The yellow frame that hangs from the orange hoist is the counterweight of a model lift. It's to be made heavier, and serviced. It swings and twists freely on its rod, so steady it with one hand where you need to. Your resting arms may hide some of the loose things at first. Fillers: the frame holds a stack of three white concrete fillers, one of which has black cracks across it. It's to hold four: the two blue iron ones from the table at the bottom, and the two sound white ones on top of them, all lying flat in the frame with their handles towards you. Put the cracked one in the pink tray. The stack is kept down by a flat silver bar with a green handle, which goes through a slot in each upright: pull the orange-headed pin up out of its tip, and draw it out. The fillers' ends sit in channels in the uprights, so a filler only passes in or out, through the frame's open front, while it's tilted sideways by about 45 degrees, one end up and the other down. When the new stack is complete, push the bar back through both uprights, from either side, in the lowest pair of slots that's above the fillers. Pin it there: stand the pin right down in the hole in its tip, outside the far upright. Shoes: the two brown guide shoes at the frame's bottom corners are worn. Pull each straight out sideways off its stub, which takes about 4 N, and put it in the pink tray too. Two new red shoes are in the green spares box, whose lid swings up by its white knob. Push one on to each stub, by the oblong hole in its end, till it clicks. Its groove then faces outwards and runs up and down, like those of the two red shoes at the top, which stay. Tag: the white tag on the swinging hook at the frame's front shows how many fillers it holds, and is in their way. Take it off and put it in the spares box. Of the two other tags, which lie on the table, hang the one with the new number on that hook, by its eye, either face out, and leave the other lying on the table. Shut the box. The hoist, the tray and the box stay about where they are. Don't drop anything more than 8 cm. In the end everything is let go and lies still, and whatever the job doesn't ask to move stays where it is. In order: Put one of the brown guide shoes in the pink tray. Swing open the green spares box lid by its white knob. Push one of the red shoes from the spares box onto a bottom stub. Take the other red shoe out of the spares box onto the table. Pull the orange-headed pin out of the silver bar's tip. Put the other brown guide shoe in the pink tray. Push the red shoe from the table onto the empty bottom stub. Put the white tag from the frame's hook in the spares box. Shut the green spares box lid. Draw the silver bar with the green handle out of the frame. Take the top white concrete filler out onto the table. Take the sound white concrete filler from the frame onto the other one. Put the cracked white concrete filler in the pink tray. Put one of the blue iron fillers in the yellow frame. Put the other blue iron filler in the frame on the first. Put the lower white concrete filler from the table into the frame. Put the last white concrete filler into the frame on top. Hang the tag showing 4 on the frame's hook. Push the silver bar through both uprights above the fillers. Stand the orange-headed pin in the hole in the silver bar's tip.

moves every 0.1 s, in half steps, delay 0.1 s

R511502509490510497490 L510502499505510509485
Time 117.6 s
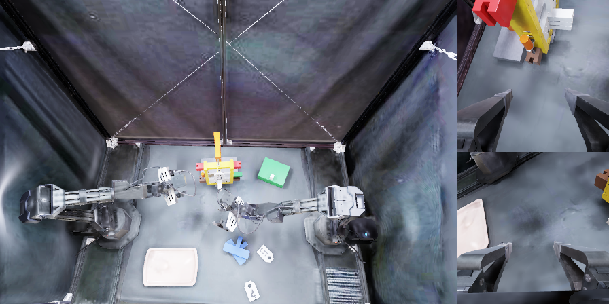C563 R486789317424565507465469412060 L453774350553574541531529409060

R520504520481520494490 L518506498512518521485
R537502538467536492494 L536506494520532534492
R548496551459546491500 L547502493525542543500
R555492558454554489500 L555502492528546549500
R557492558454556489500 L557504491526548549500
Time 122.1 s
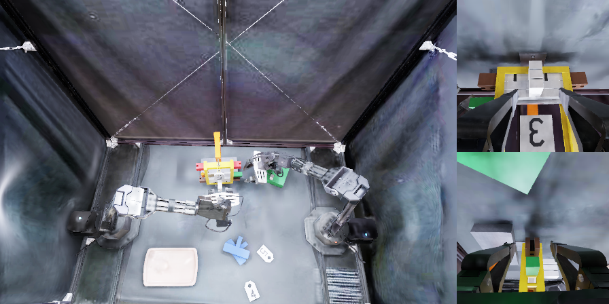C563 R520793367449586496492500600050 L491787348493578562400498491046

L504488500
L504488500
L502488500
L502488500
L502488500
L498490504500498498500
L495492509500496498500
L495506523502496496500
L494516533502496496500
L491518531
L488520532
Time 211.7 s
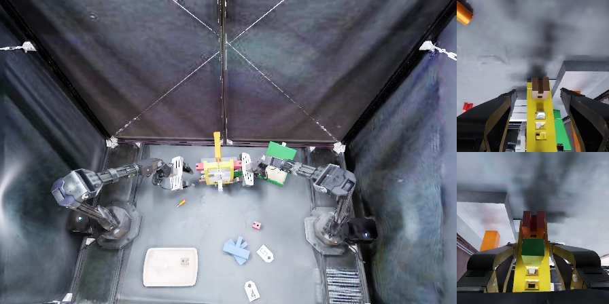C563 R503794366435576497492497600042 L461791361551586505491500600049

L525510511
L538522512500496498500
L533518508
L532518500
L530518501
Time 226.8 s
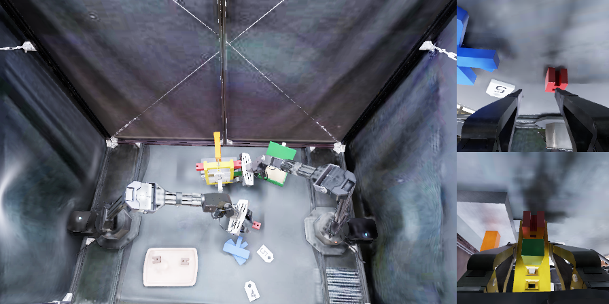C563 R503794367435576497492497600042 L528800310545587479534505594036

L528464515511504493500
L516462502503502492500
L514462502501500492500
L516462498501500492500
L516464500501500492500
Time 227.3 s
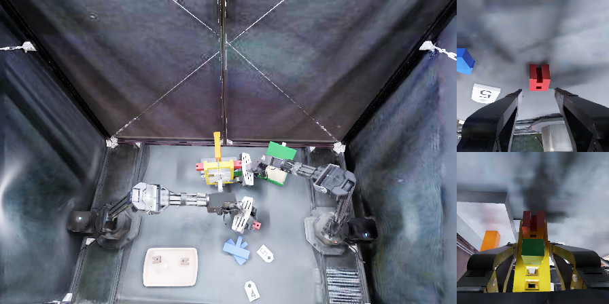C563 R503794367435576497492497600042 L530800312544588483535501594036

L514464498499500492500
L514462500499500492500
L514464500499500492500
L514462500501500492500
L516462500499500490500
L518460498499502490500
L516482498499500490500
L516500498501498490500
L512500501501498492500
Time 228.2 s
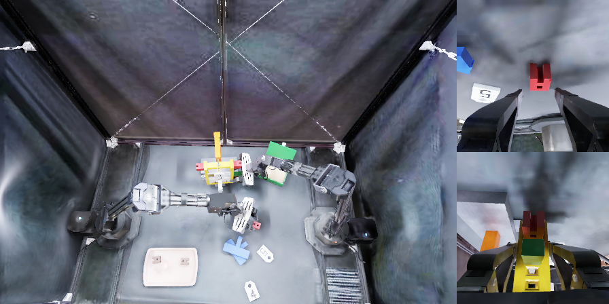C563 R503794367435576497492497600042 L531802312546587483534501594036

L510502499499500494500
L508500497
L508500499
L508496499499500494500
L510486499501500494500
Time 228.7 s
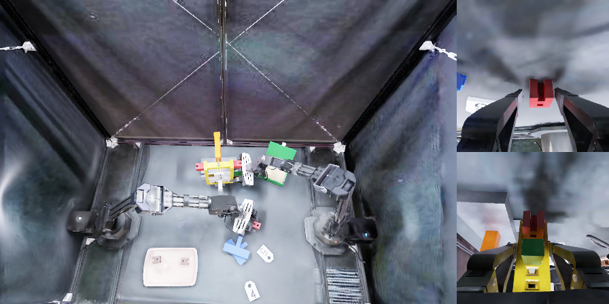C563 R503794367435576497492497600042 L531808311546587483534501594036

L508486499501500494500
L508486501501500494500
L508490499
L506492501
L502492502
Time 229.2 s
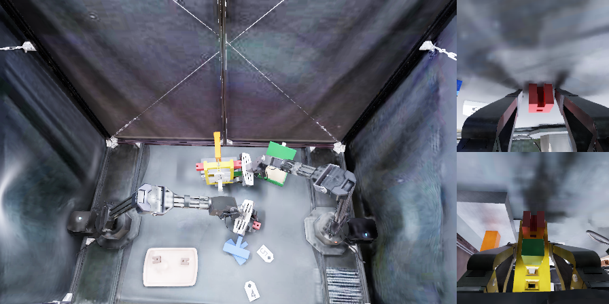C563 R503794367435576497492497600042 L532809311547587483533500594036

L500492502500500500500
L498492502
L498492502
L498492502
L498492502
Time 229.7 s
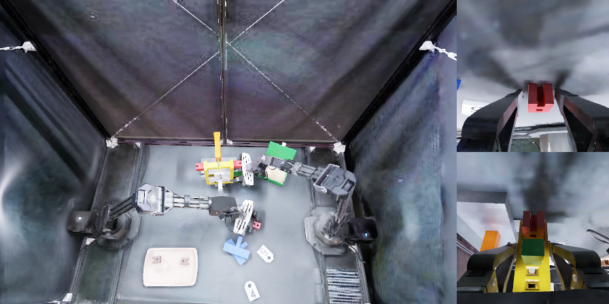C563 R503794367435576497492497600042 L532809311547586483533500594036

L498492502
L498492502
L498492502
L498492502
L498490504
L498488504
L498488504
L498488504
L498488504
L498488504
L498488504
L498488504
L498488504
L498488504
L498488504
L498488504
L498488504502500500492
L498488504502500500492
L501486506502500498484
L501488506500500498484
L501486508500500498484
L501488508500500498492
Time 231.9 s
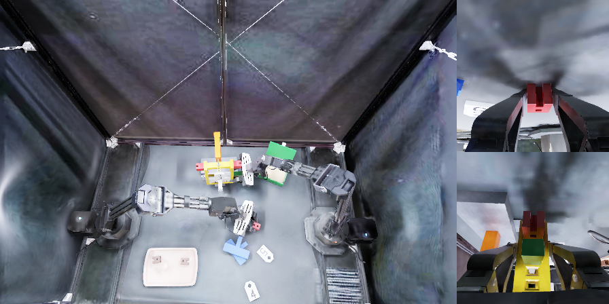C563 R503794367435576497492497600042 L532809311547587483533500594026

L501488506500500498492
L503486508500500498492
L503486508
L501488506
L501488506
L501488506
L501488506
L501488508
L501488506
L501488508
L501488508
L501488508
L501488508
L501466508
L501444508
L481424512496494500490
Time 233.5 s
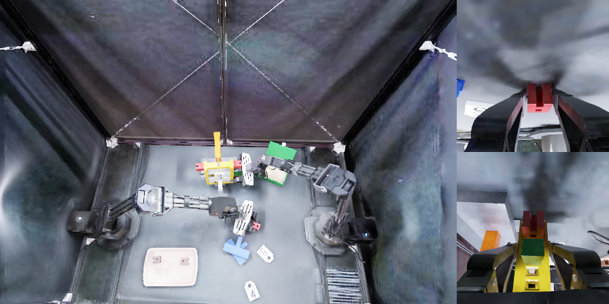C563 R503794367435576498492497600042 L531809311546587483534501594026

L466406520494488499490
L449408530492482497490
L438424537489480495490
L432438540488478497490
L457448531491482495490
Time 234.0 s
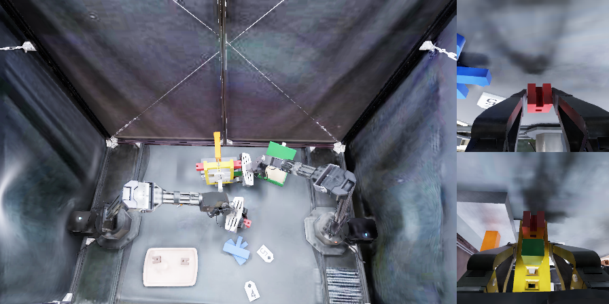C563 R503794367435576498492497600042 L517801314541589482524509597026

L455452527491482495490
L445458526491480495490
L431458534489478495490
L455460529493482495490
L455462531493482495490
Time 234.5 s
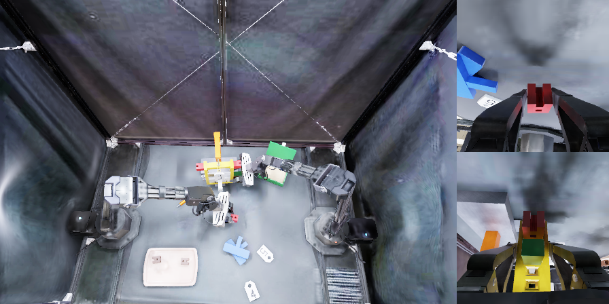C563 R503794367435576498492497600042 L505799318542589481513515598026

L443468531493482495490
L432468538493478495490
L455468531495484494490
L455472533497486494490
L446474534497486494490
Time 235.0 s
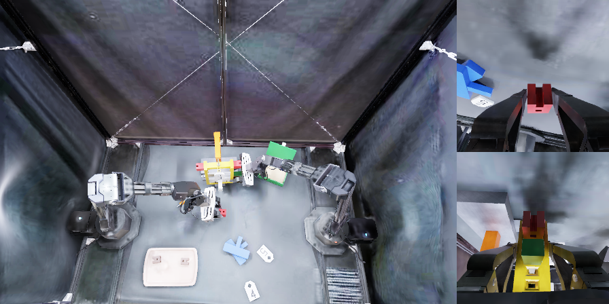C563 R503794367435576498492497600042 L493798323543589482501519598026

L435476546497482494490
L456476535499486494490
L456478539501488494490
L449480546503490494490
L440480557503488494490
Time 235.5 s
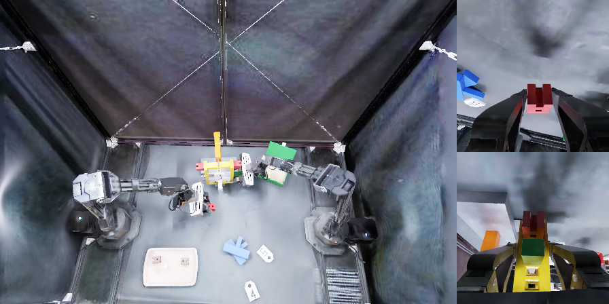C563 R503794367435576498492497600042 L480797329544588485493520598025

L459482545501490494490
L461484547505492493490
L456484553509496493490
L447482566511496493490
L462484551507494493490
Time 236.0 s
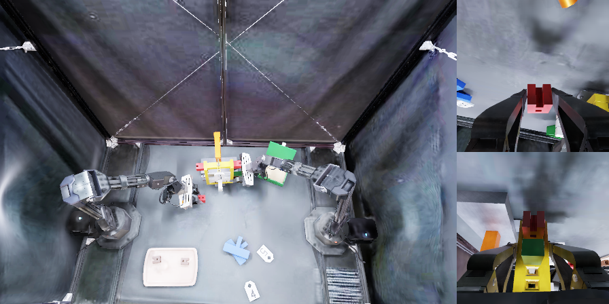C563 R503794367435576498492497600042 L469796339546588490491516598025

L468486554509496493490
L465488560513500494490
L460490575515498494490
L471488560511496495490
L490496551511496495490
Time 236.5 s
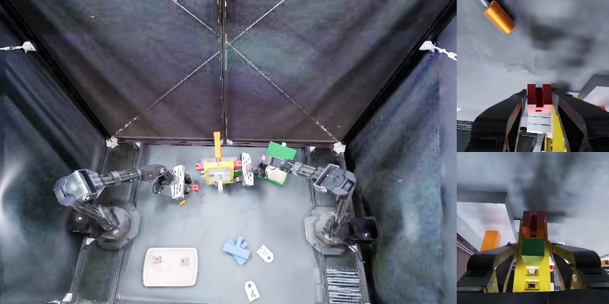C563 R503794367435576498492497600042 L460796353548588498490508599025

L501500548511498495490
L503506548511498495490
L505502548509496495490
L507496542507496493490
L513496529506498495490
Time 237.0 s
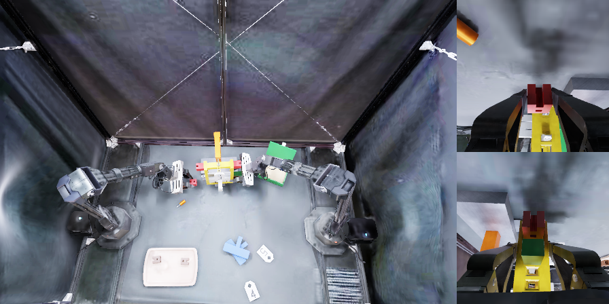C563 R503794367435576498492497600042 L459798359549587503491502600026

L517494522506498495490
L520496518504498496490
L520498514
L523496511504498496490
L521494510
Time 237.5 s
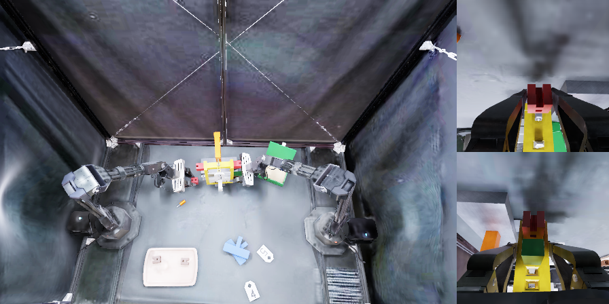C563 R503794367435576498492497600042 L461801362549587504490501599026

L519490510504500496490
L515486508
L511486509
L511486507
L511484509504500496490
L511484509
L511486509
L511486509
L513474511503500494490
L520462514507500489490
L522460514507500491490
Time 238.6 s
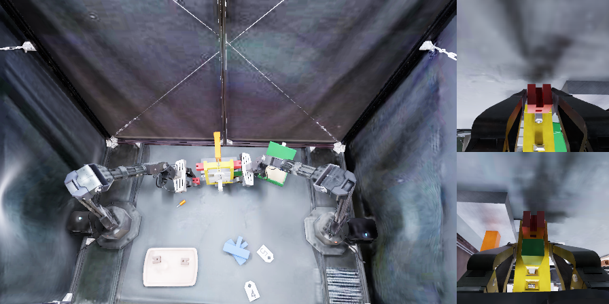C563 R503794367435576498492497600042 L462801362550587504490501599026

L521460512507500493490
L515472508506500495490
L511482507
L507490505502500498490
L505496506
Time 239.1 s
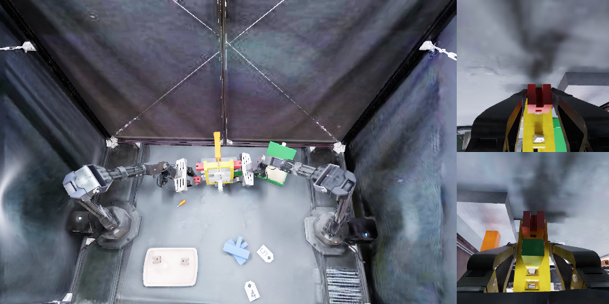C563 R503794367435576498492497600042 L464799362551586506490500599026

L502500502500500500490
L504498504
L504494504
L506492503
L507490505
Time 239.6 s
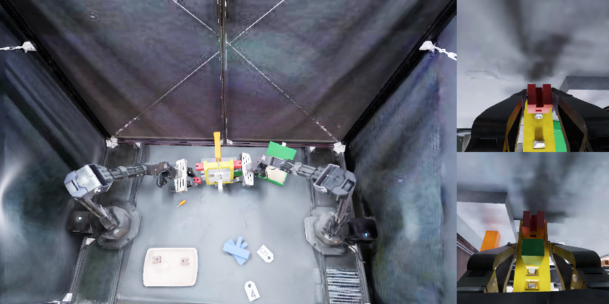C563 R503794367435576498492497600042 L463801362549587505490500599026

L505490506
L507488505
L505490506
L507488505
L511482507503500494490
L513476511503500494490
L511476511503500494490
L511478511505500493490
L507484509504500496490
L503490506
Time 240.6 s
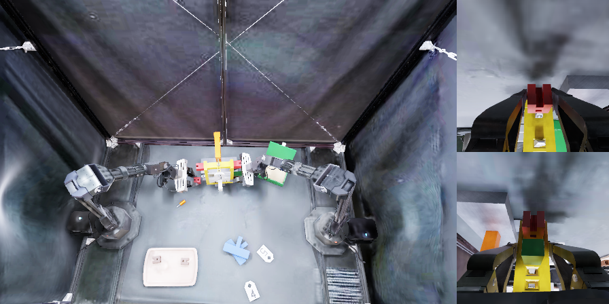C563 R503794367435576498492497600042 L464800362550586505490500599026

L502492504502500498490
L502492504
L503492506
L502492504
L502492504
L502492504
L503490506
L502492504
L503492506
L505486507
L505482509502498498490
L505482509
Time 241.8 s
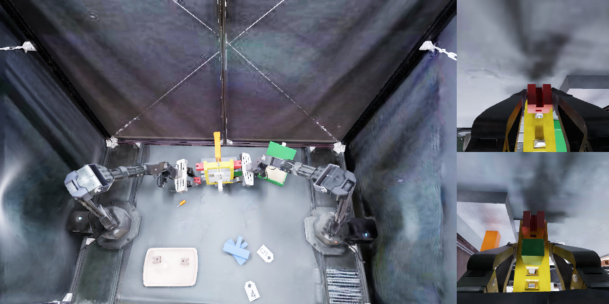C563 R503794367435576498492497600042 L464800362550587505490500600026

L507480511504498496490
L507484509504498496490
L507490505
L507490505
L506490503
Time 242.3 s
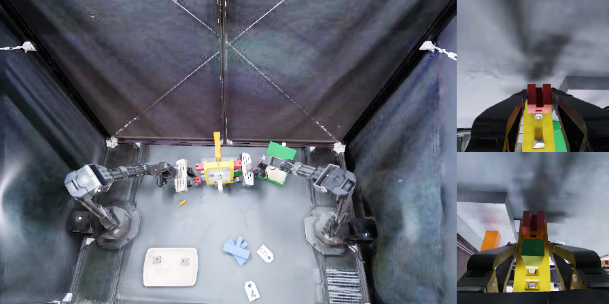C563 R503794367435576498492497600042 L463800362550587505489500599026

L504490502
L504492502
L504492502
L504492502
L504490502
L504490502
L505482506504502496490
L505474507505502493490
L503474508505500493490
L499478508505498493490
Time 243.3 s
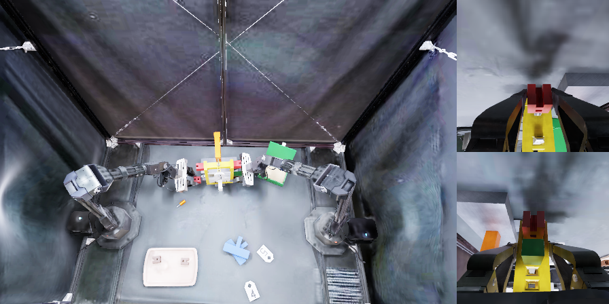C563 R503794367435576498492497600042 L464799362551586506490499599026

L498490504502498498490
L498498502
L498504500498498500490
L498506500
hold
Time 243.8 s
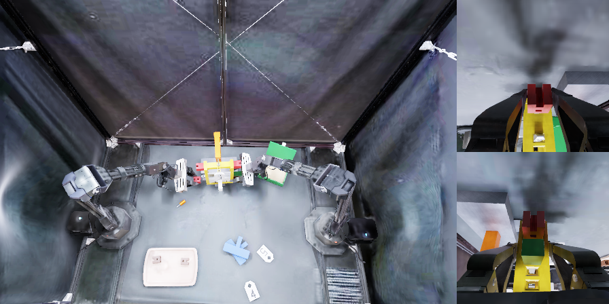C563 R503794367435576498492497600042 L464799362551586506489499599026

hold
L500496504
L500496502
L500498502
L500498502
L500496504
L500496504
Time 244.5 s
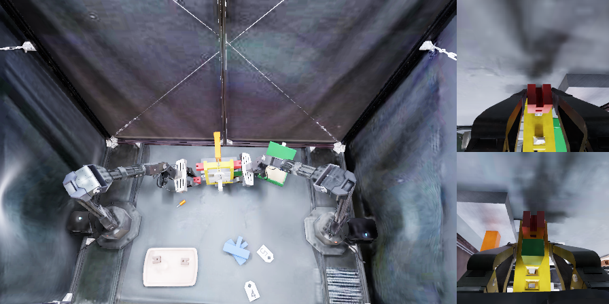C563 R503794367435576498492497600042 L464800362551586506489500599026

L505490507
L508482513504500498490
L508480513
L508478515
L505484511502500498490
L503490508
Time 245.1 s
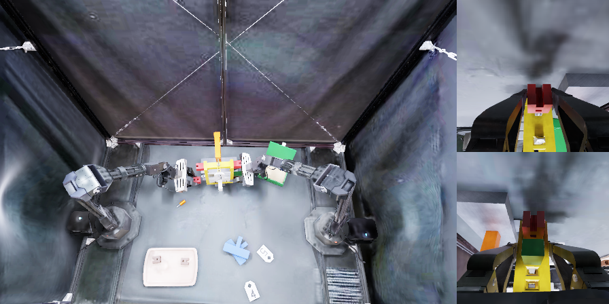C563 R503794367435576498492497600042 L463800362550586505490499600026

L503494506502498498490
L500496504
L498498504
L498498502
L500496504
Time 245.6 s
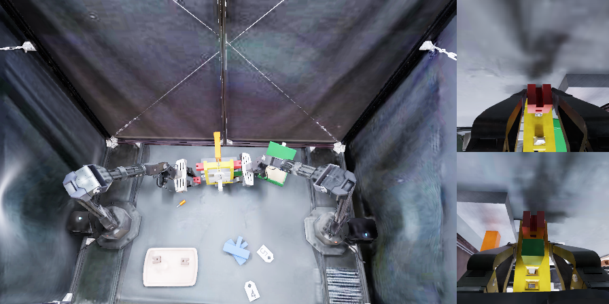C563 R503794367435576498492497600042 L463800362550586506490499599026

L500496504
L500496504
L500496504
L500496504
L500496504
L500496504
L498494504500500500490
L499492506
L499490508
L501490508
L505492506
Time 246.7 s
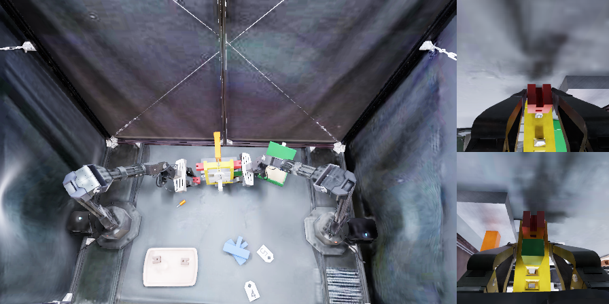C563 R503794367435576498492497600042 L463800362550587505490500600026

L506494503
L506494503
L506494503
L504494504
L504494504
L504494502
L504494502
L504494502
L504494502
L504494502
L504494502
L504496502
L511488505
L515486504502498496490
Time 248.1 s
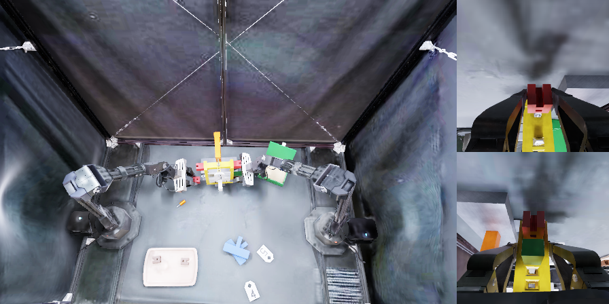C563 R503794367435576498492497600042 L463800362550586506489499599026

L527488505
L534494502502500496490
L534498500502502498490
L528504499502504500490
R498502496 L536502496
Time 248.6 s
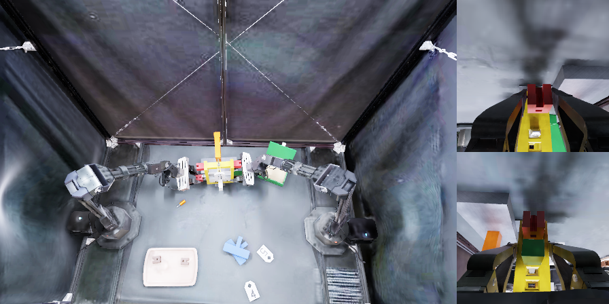C563 R503794367435576498492496600042 L466798364552585507488499599026

R493502495 L543498493
R493502493 L537494492
R493502493 L536490498
R495502493 L534490498
R495502494 L534492498
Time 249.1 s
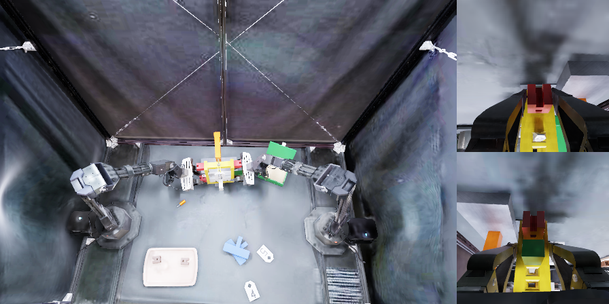C563 R503794367435576498492496600042 L471799364551586507489499599026

R493500495 L530492499
R493500493 L524496495500502498490
R491502489 L517498492
R491502489 L511502491498502498490
R491502489 L511502491
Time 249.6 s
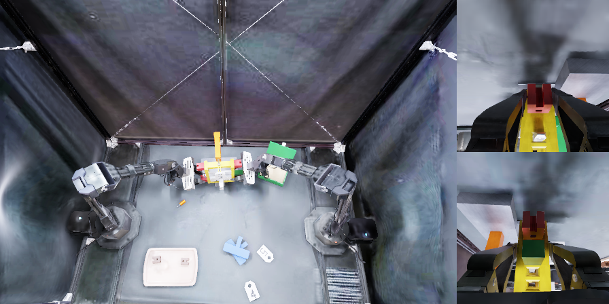C563 R504794368435576498492495600042 L472799365550586507489498599026

R491504489 L511500491
R491502489 L513500490
R491502489 L513500490
R491504489 L511500491
R491502489 L511500491
R491502489 L511500491
R491502489 L511500491
R491504489 L511500491
R491504489 L511500491500502500521
R491502489 L511500491500502500521
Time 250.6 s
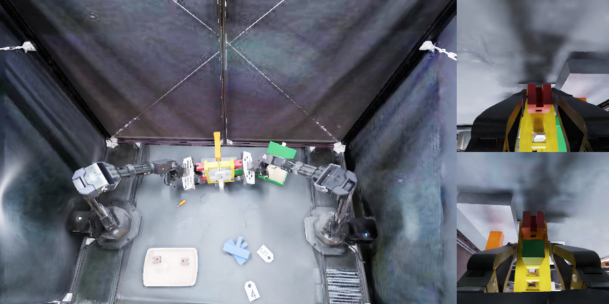C563 R504794368435576498492496600042 L472799364551586507489499599028

R491502491 L511500493500502500514
R495500494 L506502497
L504504498
L504504498
L504504498
L485494496
L467486494
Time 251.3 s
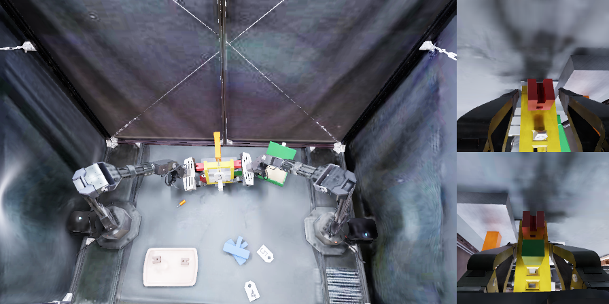C563 R503794367435576498493497600042 L473799364551586506489499599045

L453462495500500498515
L447444498500500496515
L456418499499500490508
L466398498498502486500
L475386497500502480500
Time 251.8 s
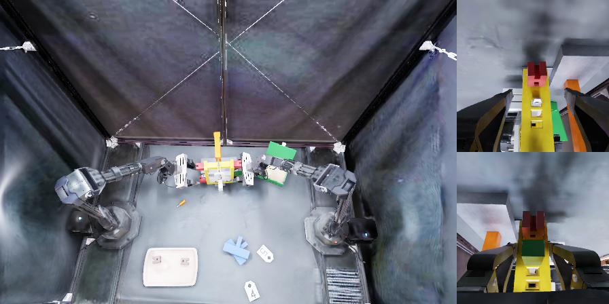C563 R503794367435576498493497600042 L465786363555583506489499599059

L480380498501502478500
L492374501503500473500
L502372502505500469500
L527402505503500471500
L547432509501500474500
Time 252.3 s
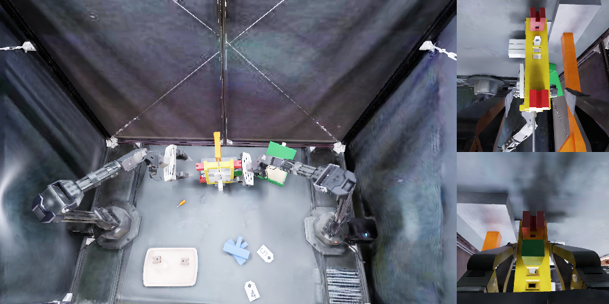C563 R503794367435576498493497600042 L463760362570571507490500600059

L553478508500500484500
L551508506499500492500
L534518502
L530518503
L529520503
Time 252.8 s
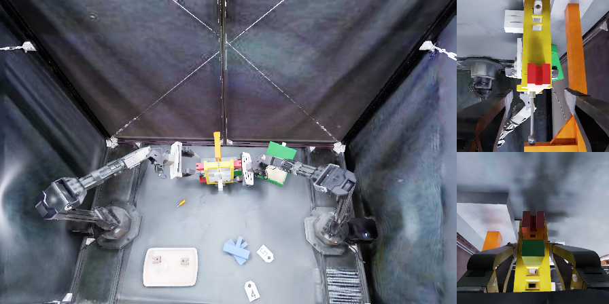C563 R503794367435576498493497600042 L471756363576564507490501599059

L528520501
L524514501
L520512502
L520512500
L520512500
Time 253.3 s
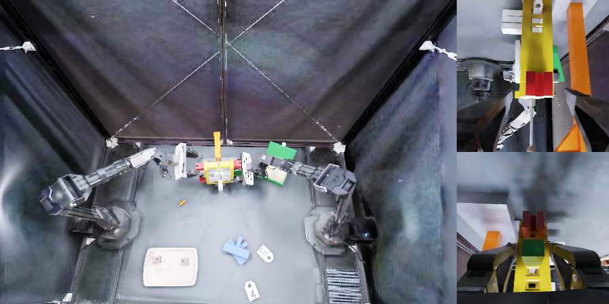C563 R503794367435576498493497600042 L475759364576564508489501599059

L520512500
L520512500
L514508500
L510504499
L508500499
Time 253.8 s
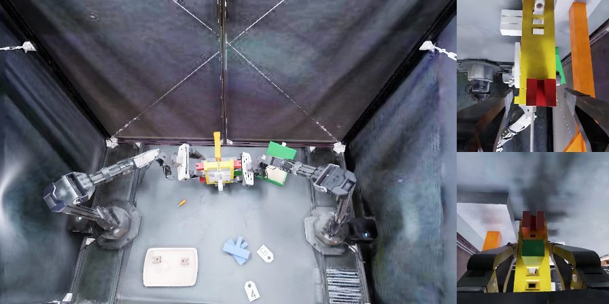C563 R503794367435576498493497600042 L477761364576564507490501599059

L508502501
L508500499
L508502499
L508502499
L506500499
L506500499
L506500499
L506500499500502500460
L508502499500502500460
L506500499500502500460
L506500501500500500460
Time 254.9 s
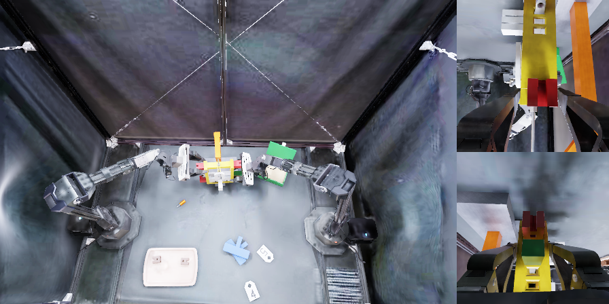C563 R503794367435576498493497600042 L477761364577564507490501599042

L506502501500500500460
L506500501502502500460
L506500503
L506500501
L506500501
L506500501
L506500501
L506502501
L506500501
L506500501
L504500504
L506500501
R500502498500500500519 L506500501
R500500500500500500519 L506500501
R500500500498502500516 L506500501
R505500511496508500500 L506500501
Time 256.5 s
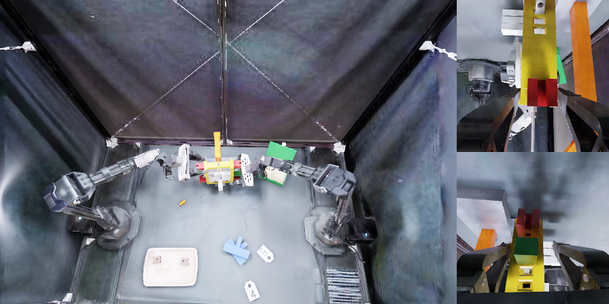C563 R502794365436576496489495599059 L477761364577564507490501599042

R506498517496510500500 L506500501
R506498515496510500500 L506500501
R506500515496510500500
R520482516496510502500 L504500500
R534464518496510502500
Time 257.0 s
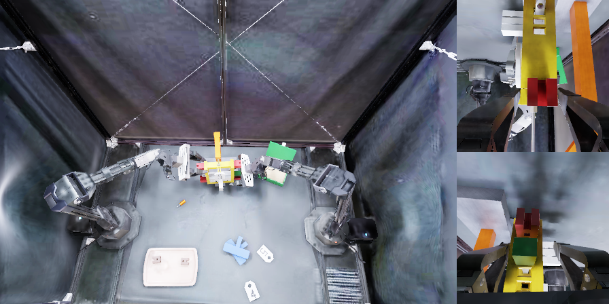C563 R502794365436577496488495599059 L478762364576564507491501600042

R551438520498514504500
R559418523503518508500
R565396525512530517500
R569384524521540524500
R560374517534548534500
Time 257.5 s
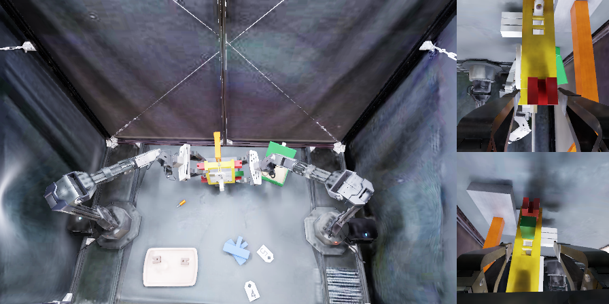C563 R511780365432573504494488599060 L478762364577564507491500600042

R552372512539552540500
R517388490543548541500
R491404471543544543500
R463440456537540540500
R448464450529538539500
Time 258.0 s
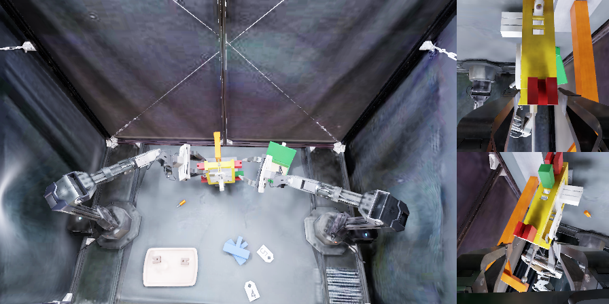C563 R513755359421542545528460587060 L478762364577564507491500600042

R440498450516546536500
R438520451506554538500
R444534466498566536500
R452542481492574537500
R467556512486580538500
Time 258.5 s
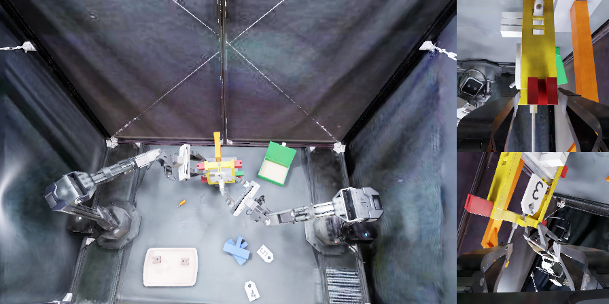C563 R497756343434517573565463567060 L478762364577564507491500600042

R478564535484580538500
R491568547484578538500
R500568552486578538500
R507558543490566533500
R513546541493554529500
